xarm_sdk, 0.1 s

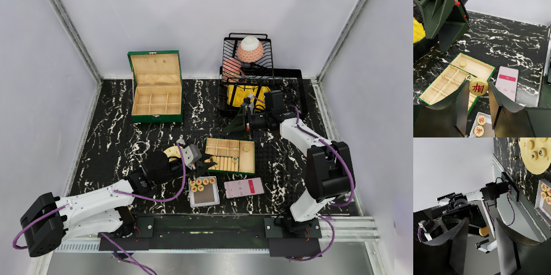R 290 -68 210, 2 97 -24, -15 -23 -96, 36. L 181 -9 216, 42 -91 -7, -91 -42 -3, 25. Camera -163 -6 950, 51 1 -86, 0 -100 -1
right.set_servo_cartesian([290.4, -68.2, 209.9, -104.0, 8.1, -2.9])
right.set_gripper_position(363)
left.set_servo_cartesian([180.9, -8.6, 215.6, -155.0, -85.8, -90.3])
left.set_gripper_position(250)

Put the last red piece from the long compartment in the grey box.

right.set_servo_cartesian([309.8, -133.2, 139.5, -134.6, -3.6, -10.0])
right.set_gripper_position(364)
left.set_servo_cartesian([155.5, 0.0, 127.3, -159.4, -55.2, -88.7])
left.set_gripper_position(141)
